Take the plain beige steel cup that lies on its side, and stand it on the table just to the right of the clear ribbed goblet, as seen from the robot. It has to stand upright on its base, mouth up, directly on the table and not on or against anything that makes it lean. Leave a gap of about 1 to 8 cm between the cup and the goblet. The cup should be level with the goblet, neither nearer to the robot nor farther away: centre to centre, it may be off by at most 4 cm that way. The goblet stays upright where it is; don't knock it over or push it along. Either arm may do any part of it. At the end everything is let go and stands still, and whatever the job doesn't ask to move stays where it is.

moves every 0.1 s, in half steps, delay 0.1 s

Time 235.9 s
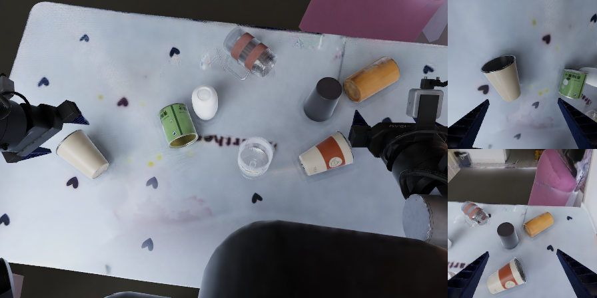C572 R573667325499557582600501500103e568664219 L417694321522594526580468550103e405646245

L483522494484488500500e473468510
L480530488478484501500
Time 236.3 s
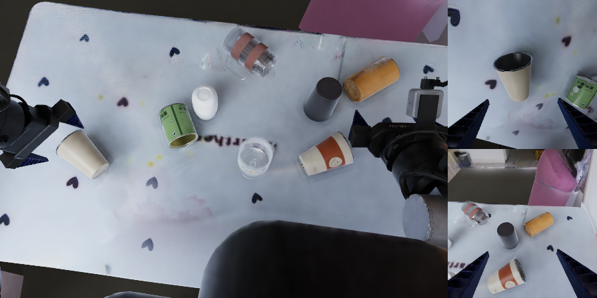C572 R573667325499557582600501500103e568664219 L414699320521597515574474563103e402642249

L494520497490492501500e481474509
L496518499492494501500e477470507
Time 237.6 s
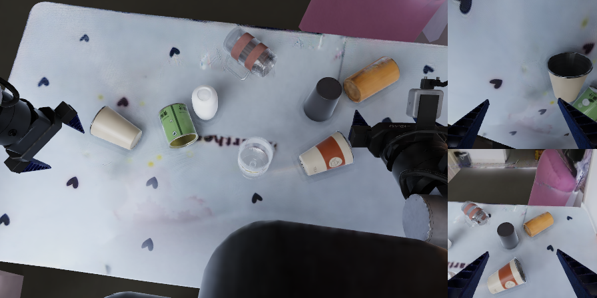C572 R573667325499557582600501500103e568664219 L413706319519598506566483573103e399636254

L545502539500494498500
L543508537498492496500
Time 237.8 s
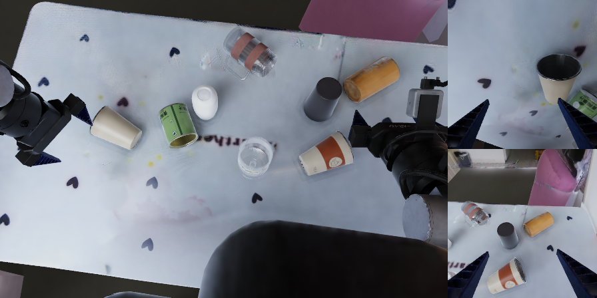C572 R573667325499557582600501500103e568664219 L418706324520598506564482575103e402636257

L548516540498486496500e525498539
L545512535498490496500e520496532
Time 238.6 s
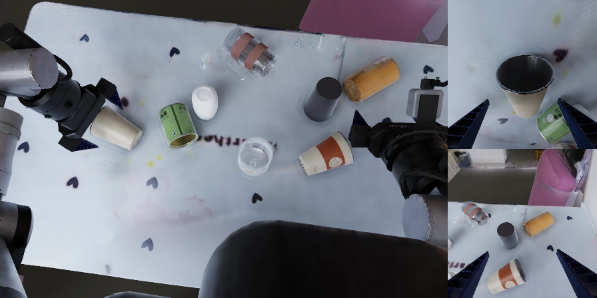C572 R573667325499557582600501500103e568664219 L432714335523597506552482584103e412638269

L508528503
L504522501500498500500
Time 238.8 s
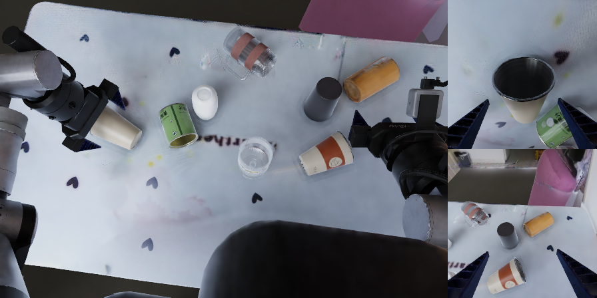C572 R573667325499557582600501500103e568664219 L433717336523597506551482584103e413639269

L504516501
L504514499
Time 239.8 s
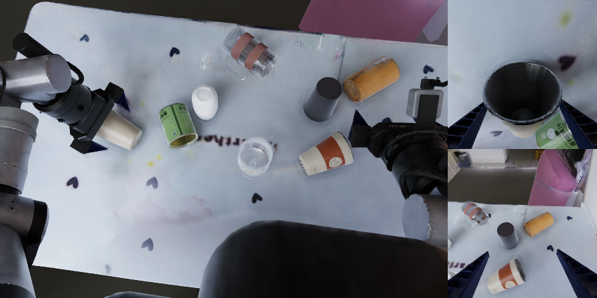C572 R573667325499557582600501500103e568664219 L434722337523597506549483585103e417640271

L500502500500500500460
L500502500500500500460
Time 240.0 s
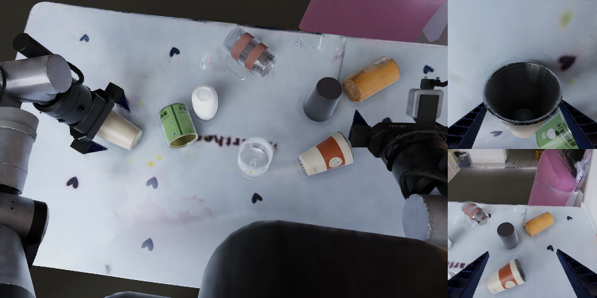C572 R573667325499557582600501500103e568664219 L435722337523597506549483585097e417640271

L500500500500500500460
L500500500500500500460
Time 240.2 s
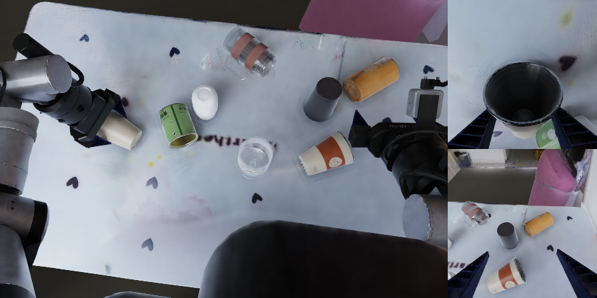C572 R573667325499557582600501500103e568664219 L435723337523597506549483585070e417640271

L500500500500500500460
L500500500500500500460
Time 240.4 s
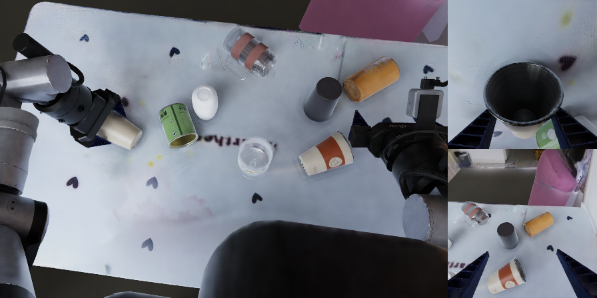C572 R573667325499557582600501500103e568664219 L435723337523597506549483585070e417640271

L500500500500500500460
L504474498504504499490
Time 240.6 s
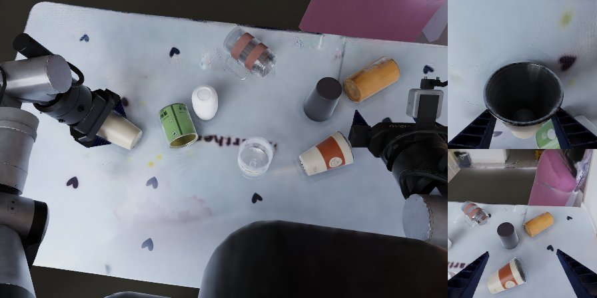C572 R573667325499557582600501500103e568664219 L435723337523597506549483585070e416640270

L507446495510508499490
L511442494518516498490
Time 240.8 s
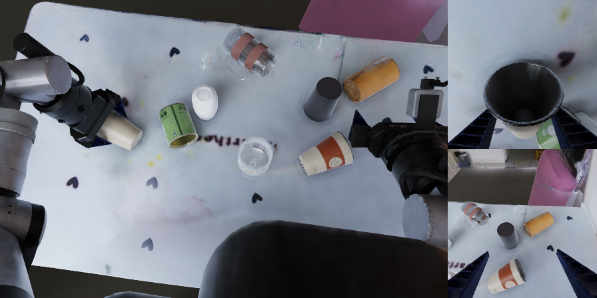C572 R573667325499557582600501500103e568664219 L435719336524597507551481584070e415640269

L517454492524522497490
L521466487526522497490
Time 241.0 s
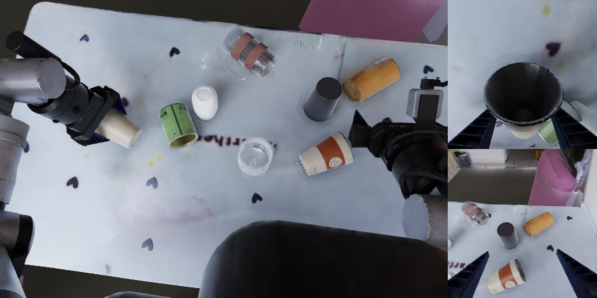C572 R573667325499557582600501500103e568664219 L437714335525596513556475579070e411641264

L521470489526522499490
L513482492516514500490
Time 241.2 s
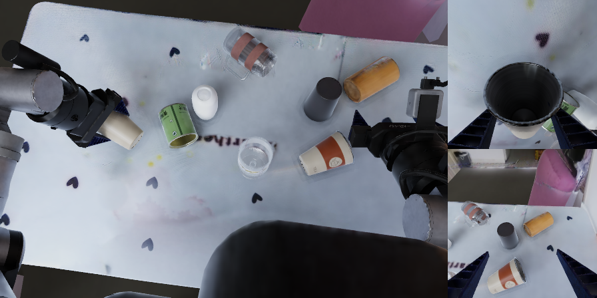C572 R573667325499557582600501500103e568664219 L439711334527594520562467572070e408642259

L504492498506504499490
L498496502
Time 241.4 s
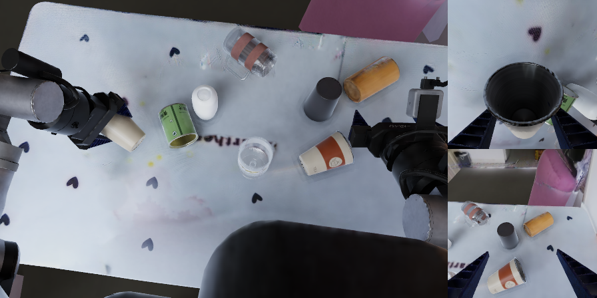C572 R573667325499557582600501500103e568664219 L440710333528593522565464568070e407643256

L498496502
L498496502
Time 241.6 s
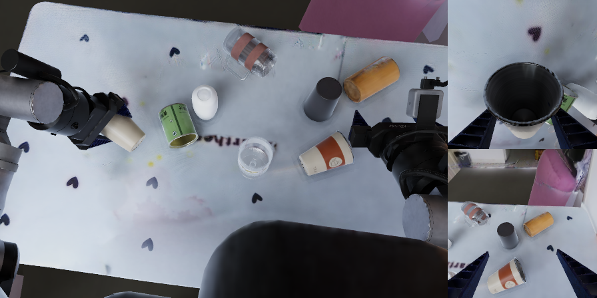C572 R573667325499557582600501500103e568664219 L440709333528593523565464567070e406643256

L498496502
L498496502
L498496502
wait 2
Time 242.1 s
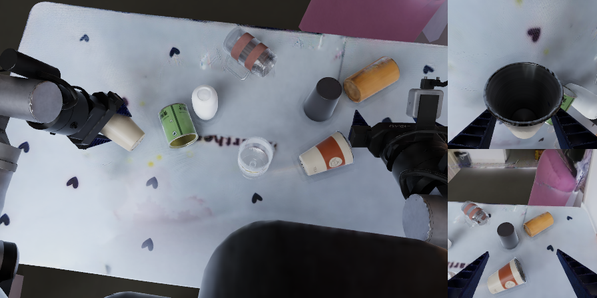C572 R573667325499557582600501500103e568664219 L440709333528593523564464567070e406643255

hold
L511492494510508501490
L523484489520516499490
L530484482526522501490
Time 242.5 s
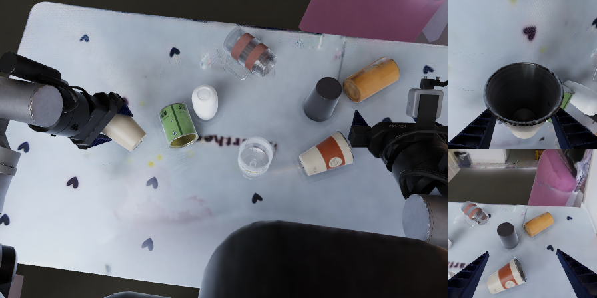C572 R573667325499557582600501500103e568664219 L442708333529592527567460563070e405643253

L534482480529522502490
L539484475529522504490
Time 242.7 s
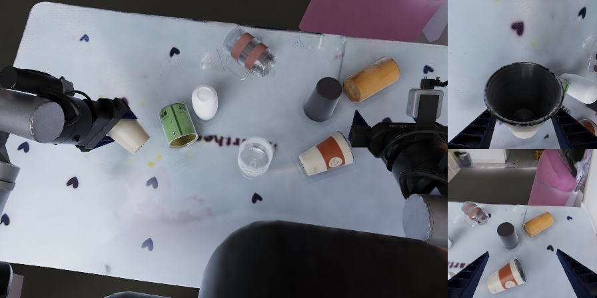C572 R573667325499557582600501500103e568664219 L444706332531590531571456555070e404644249

L541486475531522504490
L543490474531522506490
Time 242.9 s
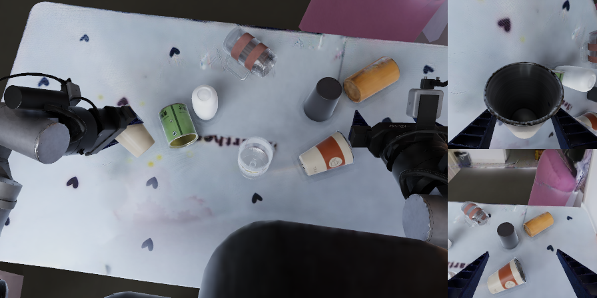C572 R573667325499557582600501500103e568664219 L449704329533585541577451541070e403645241

L543492472529520506490
L549494472529520506490
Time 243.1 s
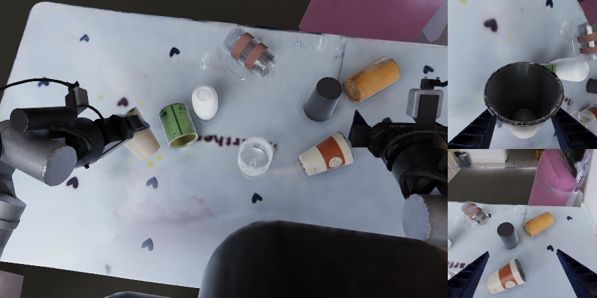C572 R573667325499557582600501500103e568664219 L452703327534581548581449530070e403646235

L549496472529520508490
L550498469529520508490
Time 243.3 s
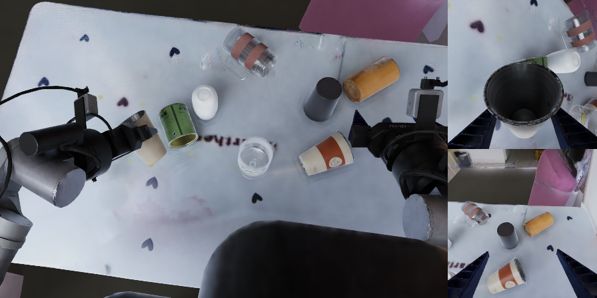C572 R573667325499557582600501500103e568664219 L457702325535576554584449518070e404648229

L548500470529518508490
L548502468530516510490e532518435
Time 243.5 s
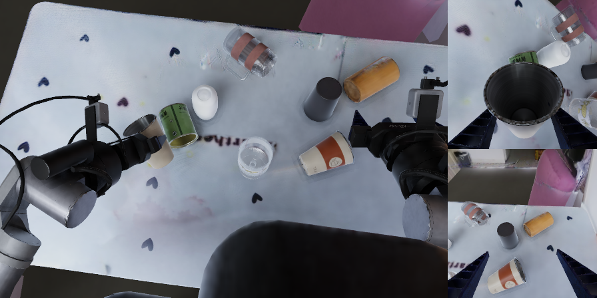C572 R573667325499557582600501500103e568664219 L461701322536571560587451506070e405649223

L548504470530516510490e536516435
L548506470530516510490
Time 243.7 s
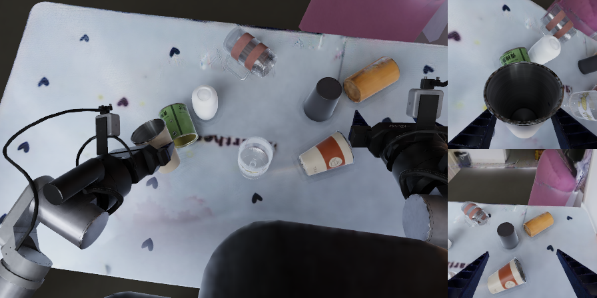C572 R573667325499557582600501500103e568664219 L466701320537565566589455495070e408650217

L545508472530514512490
L545510472530512512490
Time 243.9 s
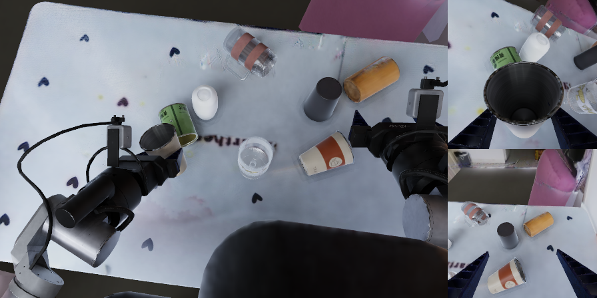C572 R573667325499557582600501500103e568664219 L470702317538559571591461485070e412652211

L543512472530512514490
L539518473528512515490
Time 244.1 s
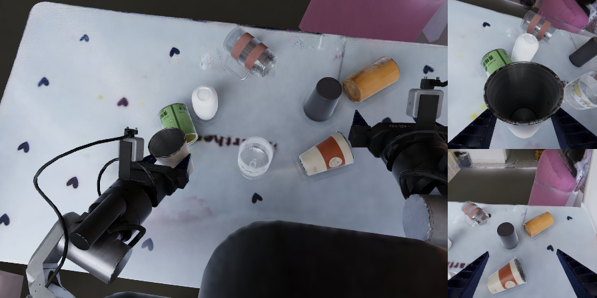C572 R573667325499557582600501500103e568664219 L475702315538552577592468476070e416652205

L535518475528510515490
L531524476528508516490
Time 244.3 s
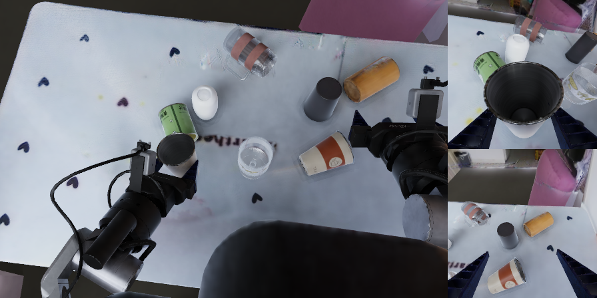C572 R573667325499557582600501500103e568664219 L478703313539545581592477469070e421653200

L533528476528508516490
L520522483515504508490
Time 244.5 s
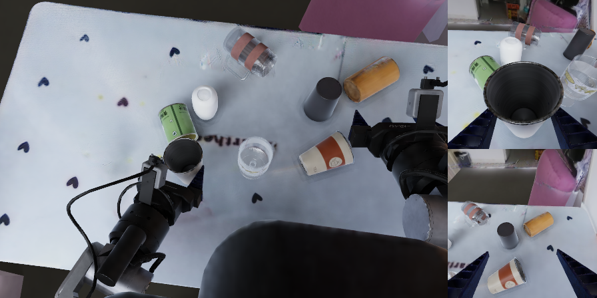C572 R573667325499557582600501500103e568664219 L480704312538540583592485465070e425653197

L513524490506502503490
L509524495507502505490
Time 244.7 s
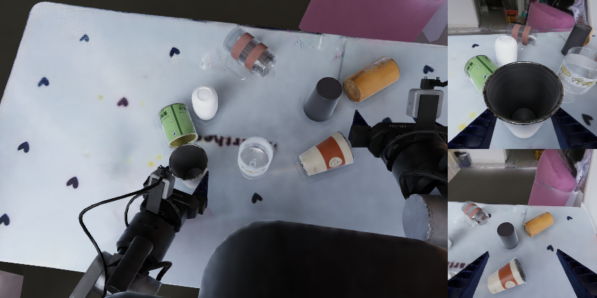C572 R573667325499557582600501500103e568664219 L483707310539535585592491462070e430654194

L509526495507500505490
L508520497506500503490
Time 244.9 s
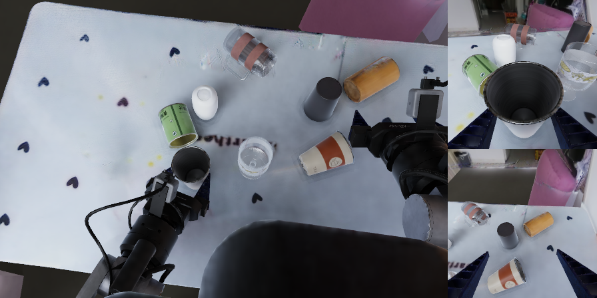C572 R573667325499557582600501500103e568664219 L484709310538533586592494461070e432654194

L505518495504500503490
L503516496
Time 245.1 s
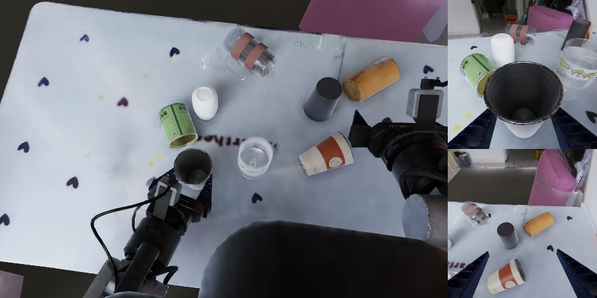C572 R573667325499557582600501500103e568664219 L485710309538532587592495461070e434655194

L506512497502502502490
L504512498504502503490
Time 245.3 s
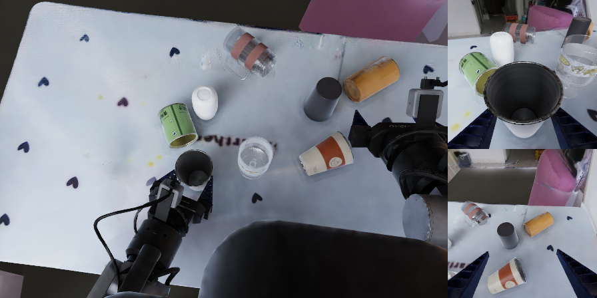C572 R573667325499557582600501500103e568664219 L485712309538531587592497461070e436655194

L506510499504502503490
L506510497
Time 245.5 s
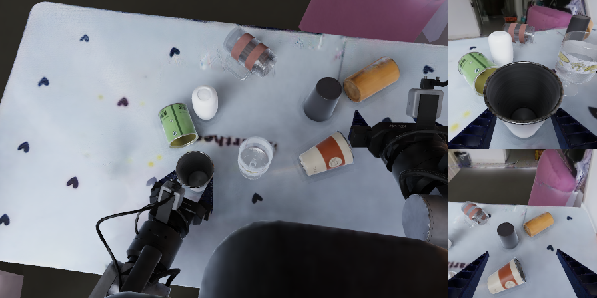C572 R573667325499557582600501500103e568664219 L485713309538530587592499460070e436655194

L504504499
hold
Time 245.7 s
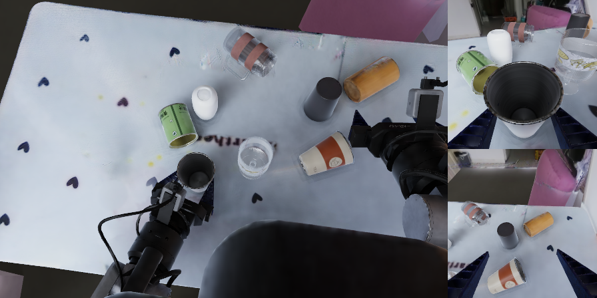C572 R573667325499557582600501500103e568664219 L485714308538530587592499460070e437655194

hold
hold
L502500502502500500535
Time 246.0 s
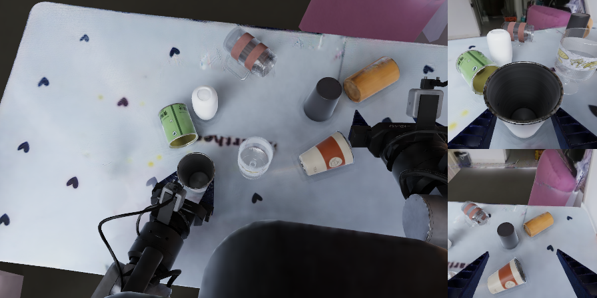C572 R573667325499557582600501500103e568664219 L486714308538530587592499460070e437655194

L500500500502500500535
L500502500500500500529
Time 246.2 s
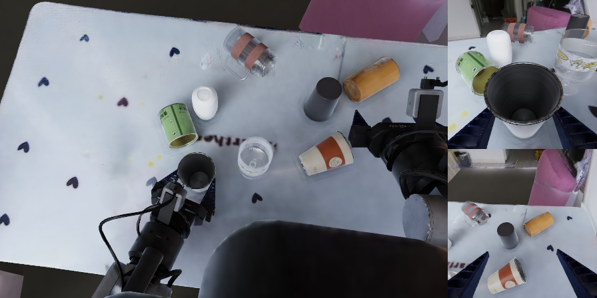C572 R573667325499557582600501500103e568664219 L486714309538529588592499460084e437656194

L500502500500500500509
hold
